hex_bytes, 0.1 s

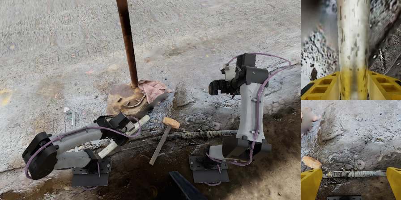R 343 619 466, 0 90 44, 100 -1 2, 94. L -165 876 328, 16 97 18, 70 1 -71, 34. Camera 916, -1 83 56, 100 1 0

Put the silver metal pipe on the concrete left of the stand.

8008008008008008000008437FB74880780180BFFF
